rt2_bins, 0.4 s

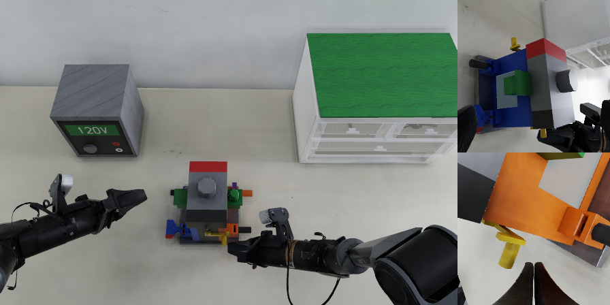R 233 -7 65, 23 83 -51, 35 -55 -75, 0. L 279 202 196, 54 -71 -45, -5 -57 82, 99. Camera 4 4 865, 51 0 -86, 1 -100 0

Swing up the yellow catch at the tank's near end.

0 131 134 134 129 127 127 255 128 128 128 128 128 128 0
